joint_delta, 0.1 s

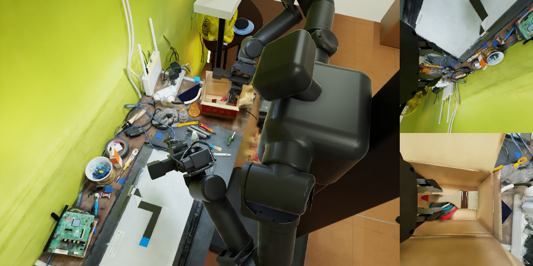R joints 61 -90 -23 -126 -101 37 -28, 246 -335 71, 17 11 -98, 26 -96 -7, 41. L joints 14 27 -17 -145 102 7 70, 354 98 226, 65 -34 -68, 47 -53 71, 48. Camera 95 436 1009, 20 -48 -85, -93 -37 0

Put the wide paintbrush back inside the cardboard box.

R498502498500498504498501 L500500500500500500500501
